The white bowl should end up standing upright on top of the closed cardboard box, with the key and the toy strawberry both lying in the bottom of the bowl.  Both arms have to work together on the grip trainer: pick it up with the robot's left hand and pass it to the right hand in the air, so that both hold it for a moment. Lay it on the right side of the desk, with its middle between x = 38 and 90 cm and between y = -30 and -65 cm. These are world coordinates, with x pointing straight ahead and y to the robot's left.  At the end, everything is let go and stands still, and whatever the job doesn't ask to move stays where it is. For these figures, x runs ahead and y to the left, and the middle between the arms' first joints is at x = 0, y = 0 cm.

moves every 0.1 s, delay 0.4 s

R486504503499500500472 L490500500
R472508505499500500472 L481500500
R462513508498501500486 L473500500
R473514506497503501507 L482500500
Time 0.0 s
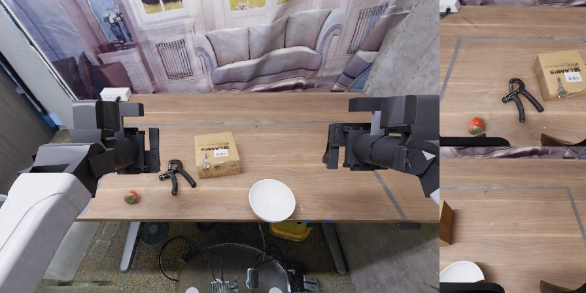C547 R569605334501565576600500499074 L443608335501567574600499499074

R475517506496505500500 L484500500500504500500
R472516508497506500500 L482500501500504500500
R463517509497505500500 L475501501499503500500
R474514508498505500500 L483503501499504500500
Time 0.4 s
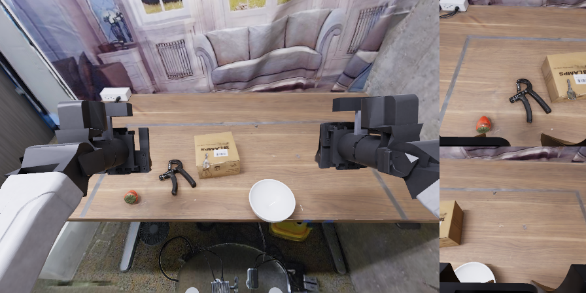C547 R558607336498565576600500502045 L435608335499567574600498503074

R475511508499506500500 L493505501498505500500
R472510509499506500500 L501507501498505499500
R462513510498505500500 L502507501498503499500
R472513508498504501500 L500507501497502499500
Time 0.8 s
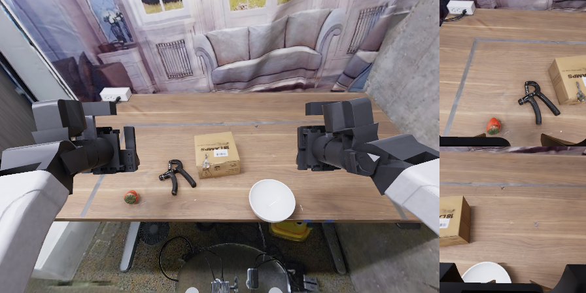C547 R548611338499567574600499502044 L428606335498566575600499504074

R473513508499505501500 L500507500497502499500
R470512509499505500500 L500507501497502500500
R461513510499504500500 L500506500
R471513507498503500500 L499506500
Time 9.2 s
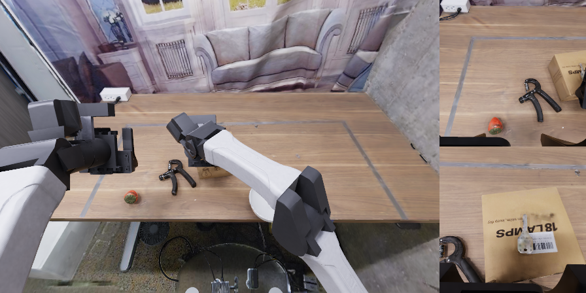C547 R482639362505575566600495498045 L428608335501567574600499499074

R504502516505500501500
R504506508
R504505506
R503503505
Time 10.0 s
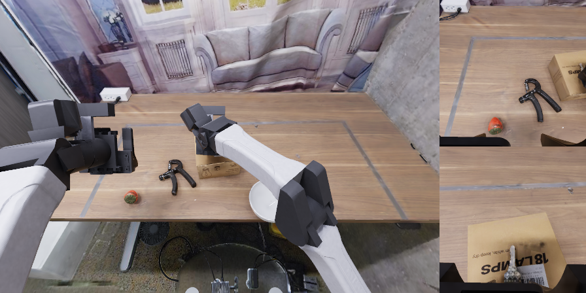C547 R487640374504569572600499495045 L428608335501567574600499499074

R504508501
R505508500
R505508500
R505508500
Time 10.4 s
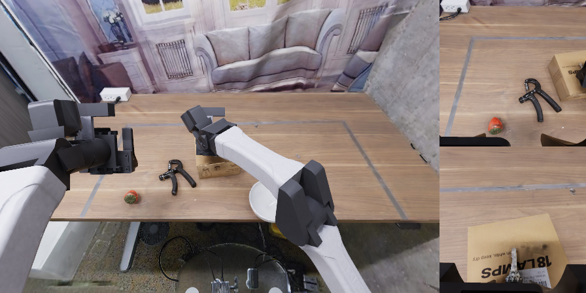C547 R486641375504568573600500495045 L428608335501567574600499499074

R505508500
R505508500
R505508500
R505508500
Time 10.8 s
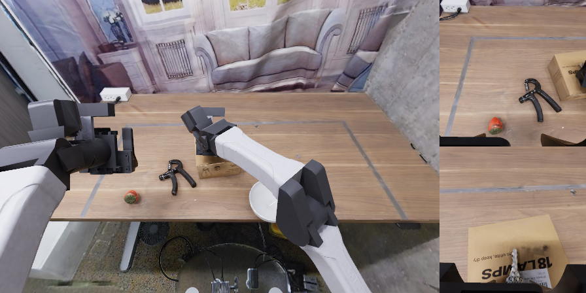C547 R486641375503568574600500496045 L428608335501567574600499499074

R505508500
R505508500
R505508500
R505508500
R505508500
R505508500
R505509500
R505511500
R505511500
R505511499
R505511499
R505511499
R505511499
R505511499
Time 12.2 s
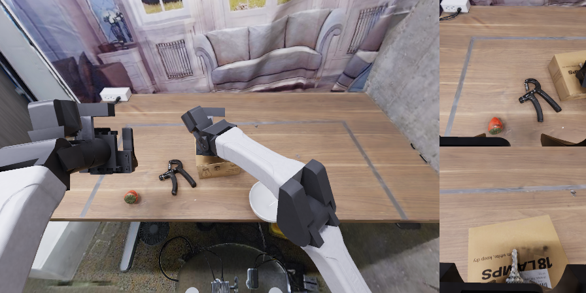C547 R486641375503567574600500496045 L428608335501567574600499499074

R505511499
R505510499
R505511499
R505511499
R505511499
R505511499
R505511499
R505511499498501499495
R505511499498501499495
R504511499498501499490
R504511498497501499490
R504510498497501499490
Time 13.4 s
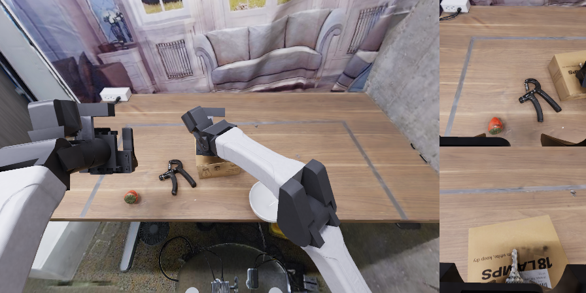C547 R486641375504567574600500495041 L428608335501567574600499499074

R504510498497501499490
R504510498497501499495
R504510498497500499490
R504510498497501499495
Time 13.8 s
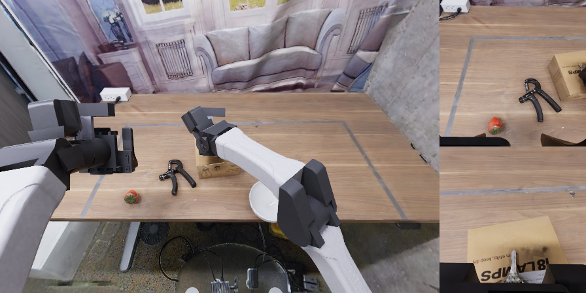C547 R486641375504566575600500495027 L428608335501567574600499499074

R504510498497500499495
R504510498497500499495
R504510498497500499505
R504510498
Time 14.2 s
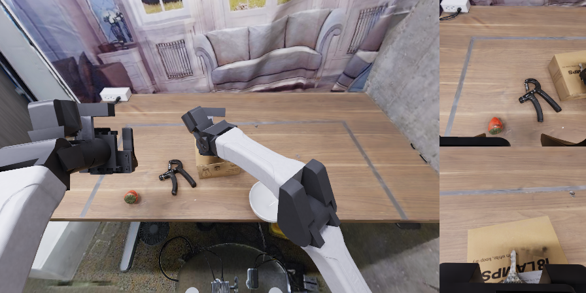C547 R486641375504566575600500495021 L428608335501567574600499499074

R504510498
R504510498
R504510498
R504509498
R504510498
R504509498
R504510498
R504509498
R504509498
R504510498
R506485495
R509462491
R514455485499499500500
R513451486504498505500
R516447481505496506500
R522447475505495506500
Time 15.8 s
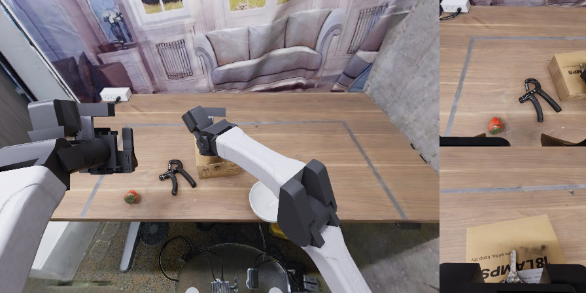C547 R490640372507572569600495495021 L428608335501567574600499499074

R522449476507494507500
R523451474507493507500
R515453482507494506500
R515457482507494506500
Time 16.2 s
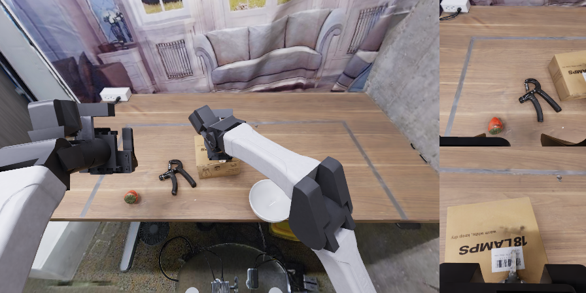C547 R499639363507576564600493498021 L428608335501567574600499499074

R517461480507493506500
R522465475506493505500
R515462484507494506500
R514463485508494506500
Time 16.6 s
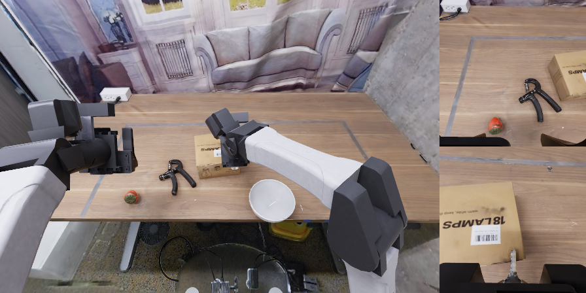C547 R507637355503578562600494502021 L428608335501567574600499499074

R516467482508493506500
R522471476506492505500
R515469484507494506500
R514470486508493506500
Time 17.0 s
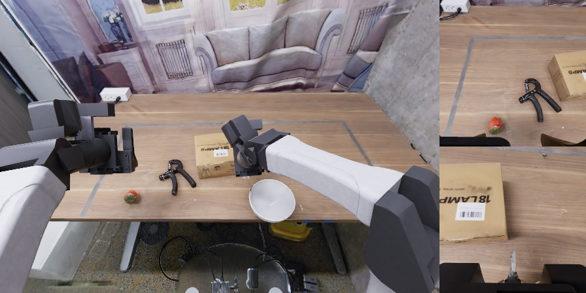C547 R515638347500580560600495507021 L428608335501567574600499499074

R515474484508493506500
R521478478506492505500
R514476486507493505500
R511483491508493505500
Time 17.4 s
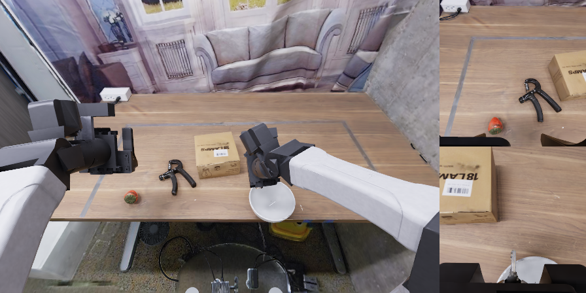C547 R523639338497582557599496511021 L428608335501567574600499499074

R510492491508493505500
R513499488507493503500
R508493493507494503500
R500492503509496503500
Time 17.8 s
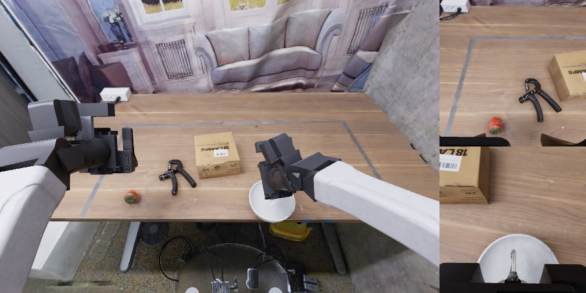C547 R532642330492584554599498517021 L428608335501567574600499499074

R494491511510497504500
R494493512510498504500
R494494511508498503500
R495495511507499502500
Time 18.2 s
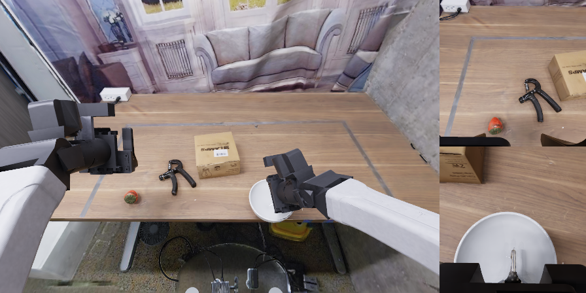C547 R537649324491585552598498520021 L428608335501567574600499499074

R495494511507499502500
R495492511507499502500
R495491511507499502500
R494491512507499502500
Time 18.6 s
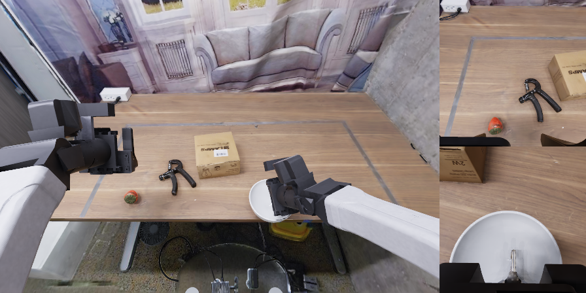C547 R536653325489584553598499521021 L428608335501567574600499499074

R495492511507499502500
R496491509506499502500
R496489508506499501500
R497489507505499501500
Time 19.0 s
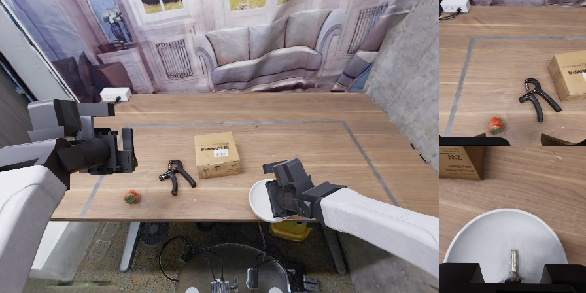C547 R536655326489583554598500521021 L428608335501567574600499499074

R497488507505499501500
R497488507505499501500
R497488507505499501500
R497488507505499501500
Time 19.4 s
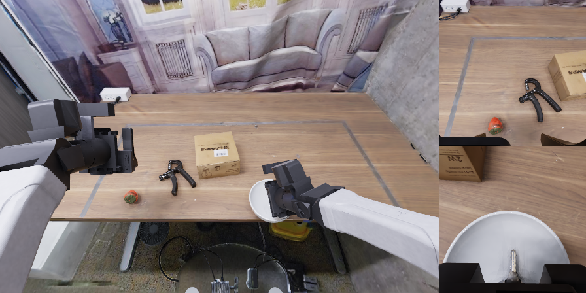C547 R536656326488583555598500522021 L428608335501567574600499499074

R497488507505499501500
R497489507505500501500
R497489507505500501500
R497489506505500501500
R497490505504500501500
R497490505504500501500
R497490505504500501500
R497490505504500501500
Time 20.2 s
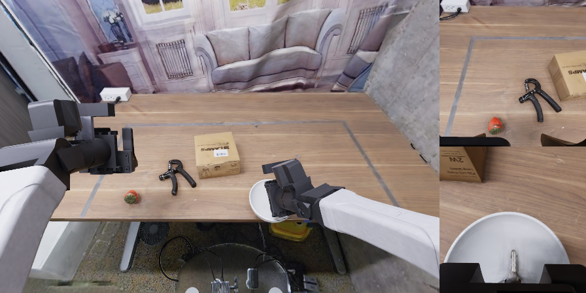C547 R536656327487582556598500522021 L428608335501567574600499499074

R497490505504500501500
R497490505504500501500
R497490505504500501500
R497491504503500501500
R498493503
R499495503
R499496503
R499496503
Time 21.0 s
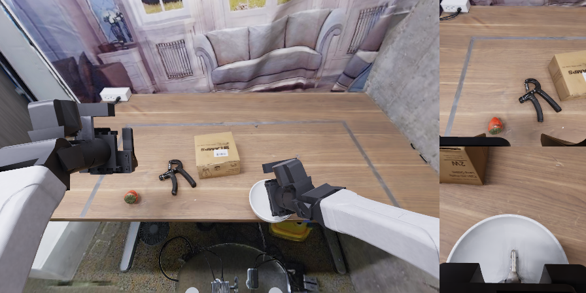C547 R535655327487581557597500522021 L428608335501567574600499499074

R499496503
R499496503
R499496503
R499496503
R499496503
R499496503
R499496503
R499497502
R499497502501500500518
R499498502501500500518
R499498502501500500512
R499499501
R499499501
